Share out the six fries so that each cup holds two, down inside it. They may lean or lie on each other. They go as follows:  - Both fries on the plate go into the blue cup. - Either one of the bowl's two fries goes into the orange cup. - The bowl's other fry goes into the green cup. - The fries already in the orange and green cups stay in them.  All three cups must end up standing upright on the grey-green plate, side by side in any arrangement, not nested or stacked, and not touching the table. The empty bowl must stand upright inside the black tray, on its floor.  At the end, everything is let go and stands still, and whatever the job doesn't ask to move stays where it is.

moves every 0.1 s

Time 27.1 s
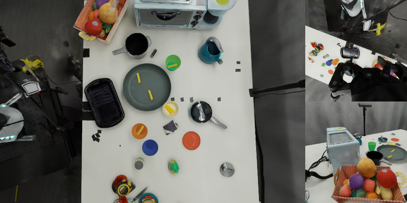C585 R390638297502599487464513592088e292555236

R508506500500508502460
R516512500500516504460
R528520501500520505460
R538524503501522506460
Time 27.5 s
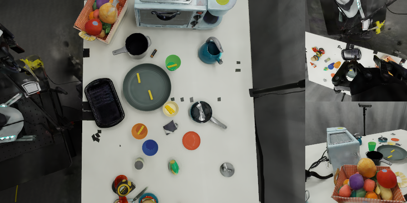C585 R393641295498599487475512596059e296553239

R539523506501520506470
R541524508502519506480
R542524510502519506490
R541522510502519506500
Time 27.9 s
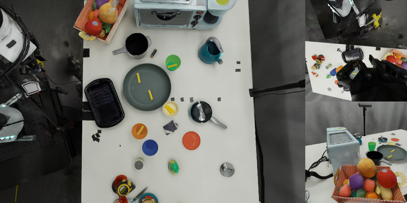C585 R403650295491599489493511599034e309549246

R542523509502520506500
R544524509502520505500
R543523508502519505500
R544524508503519505500
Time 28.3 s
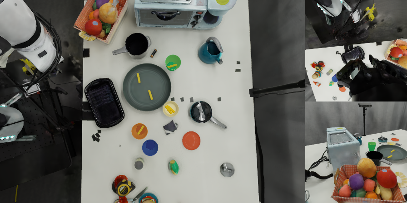C585 R414657296485599492510510599034e324548250

R545525507503520505500
R544524507503519505500
R545525507503520505500
R546526508504520505500
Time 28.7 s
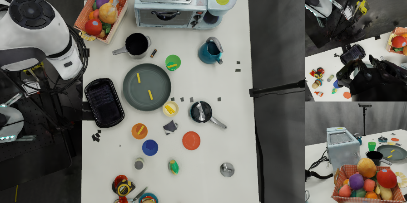C585 R425665296480598497528508596034e339549253

R545525508504519504500
R545525507504519504500
R546526507504520504500
R544524507504519504500
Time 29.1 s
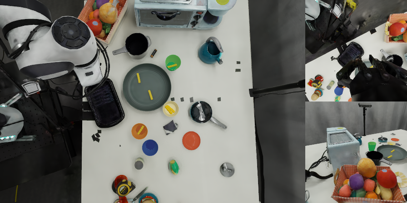C585 R436673297477597505544506590034e353553254

R546525507504520504500
R547526506504520504500
R545526506504519503500
R546527506504519503500
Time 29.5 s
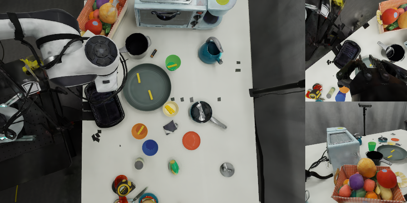C585 R447681298476596512559505580034e365559254

R546529506504520503500
R544527506504519503500
R544530506505520503500
R544531505505520503500
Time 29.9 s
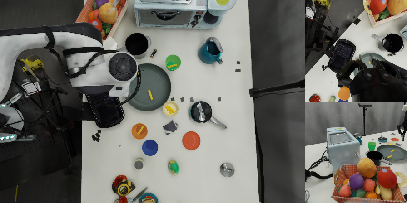C585 R457690299476595520573503569034e375566254

R542531505505519502500
R540534504505520502500
R538535505505520502500
R535534504504519502500
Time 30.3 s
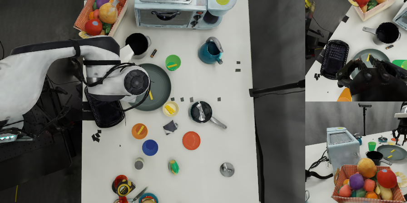C585 R467701299479594529584502554034e384573254

R527523503503513501500
R522520503503513501500
R519517504503514501500
R517516503503514501500
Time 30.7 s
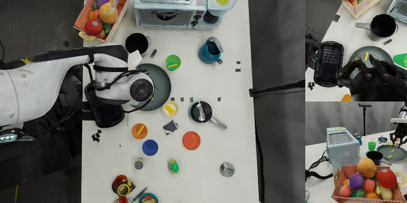C585 R471708300482592534590501544034e388579253

R515515502503513500500
R513513501503511500500
R511511501503511500500
R509509501503511501500
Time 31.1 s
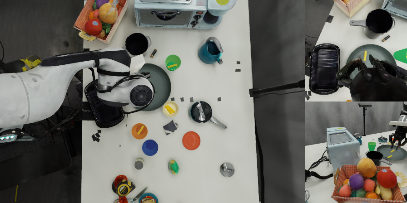C585 R474712300486592538594500535034e390581253

R507508501503512501500
R506508501503513500500
R505508501503513500500
R502505501503509500500
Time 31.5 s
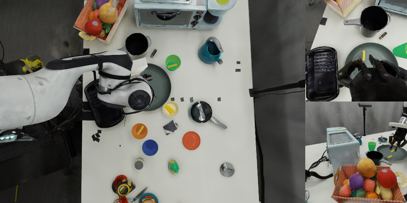C585 R476715300490591541597499525034e391582253

R500502501502506501500
R499499501501504501500
R500498501501503501500
R500498502501503500500
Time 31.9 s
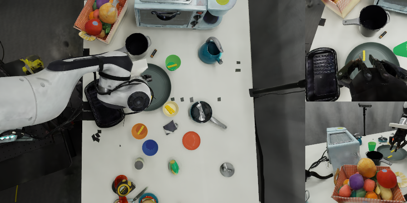C585 R476716300491590542597499523034e392583252

R500498501501503500500
R499498501
R499498500
R499498499
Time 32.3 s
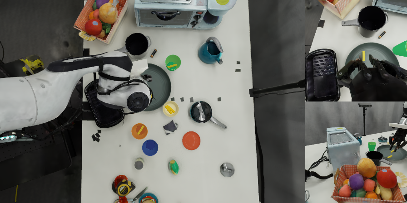C585 R476716300492590543598499521034e392583252

R499498499
R499498500
R499498500
R499498500
R499498500
R499498499
R501508501
R503518503
R503518503
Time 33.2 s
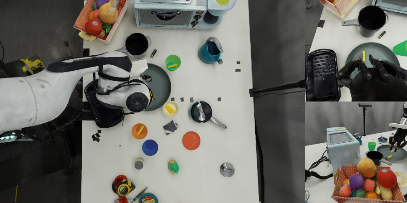C585 R476716300492590543598499520034e392583252

R504524504
R505526504500499500500
R507527505
R508526505
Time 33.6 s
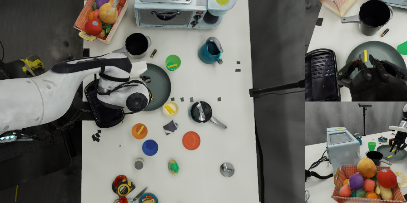C585 R474721300491590542598500519034e393585252

R510523505
R511520505
R511519505501497499500
R511519505501497499500
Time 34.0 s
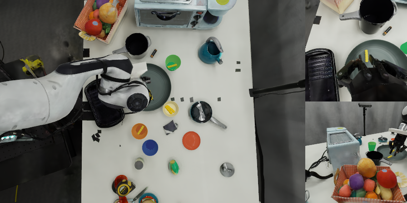C585 R474725300491590542598501519034e395587252

R511519505501497499500
R511518505501497499500
R511515505501497498500
R511512505500497498500
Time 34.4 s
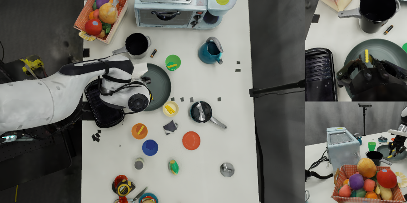C585 R474727300491590542598501519034e396589252

R510510505
R510509505
R509509504
R508509503
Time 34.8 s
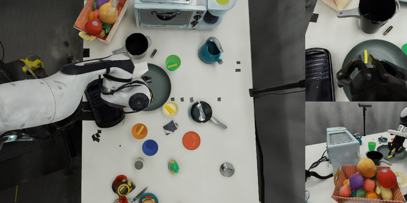C585 R476728301491590543598500521034e396590253

R506508501
R504505499
R503502498
R501499498
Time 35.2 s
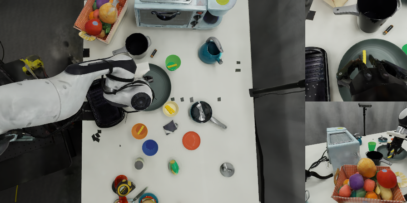C585 R477730302492590542598499522034e397593253

R499498498
R498497499
R497498499
R497498499
R497498499
R497498499
R497498499
R497498499
R497498499500500501466
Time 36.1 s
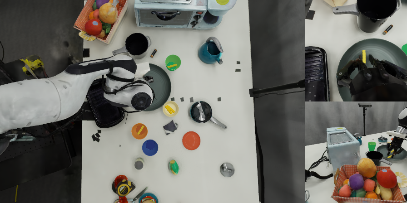C585 R478730302491590542598499522033e398593253

R497498499500500501466
R498498499500501501469
R499498499500501500480
R499498499500501500490
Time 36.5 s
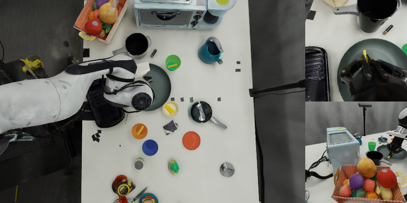C585 R477730301491590542598499522009e397593253

R498499500500501500491
R498499500500501500491
R498500500500501500491
hold
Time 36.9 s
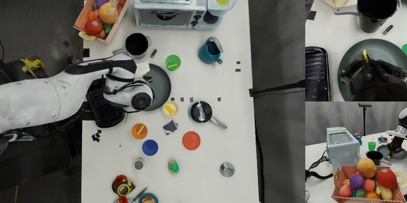C585 R477730301491590542598500522009e397592253

hold
hold
hold
R502491499499500499491
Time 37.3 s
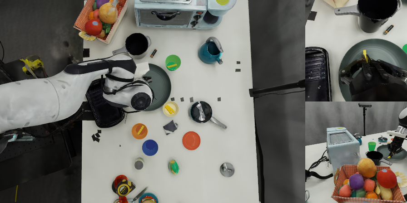C585 R477729301491590542598500522009e397592253

R502483497
R504474482496499499491
R505469466493498499491
R505471455492498499491
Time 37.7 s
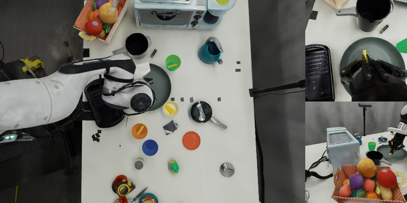C585 R479723296493592539598498522009e395588253

R504475451492498500491
R503480452493498500491
R500488465495498501491
R500491466496497501491
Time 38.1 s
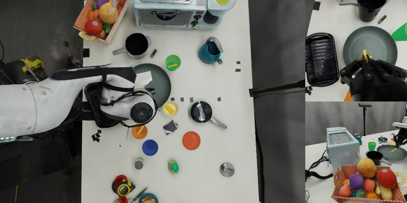C585 R481716282494594533598498522009e392583251

R501491463496497500491
R504490458495496500491
R503491465496496500491
R503490464496496500491
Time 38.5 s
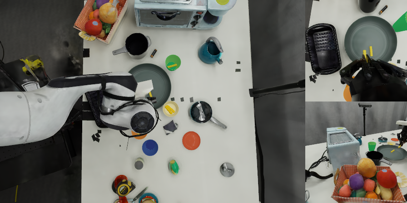C585 R483714271495596528598499522009e391581248

R504490463496495500491
R505490458496495500491
R504492466497495500491
R506492464497495500491
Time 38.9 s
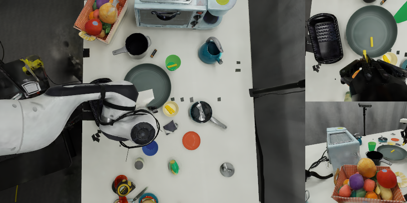C585 R484711259496597523597499523009e390579246

R507491462496495500491
R509490458496495500491
R509492467497495500491
R510491465497495500491
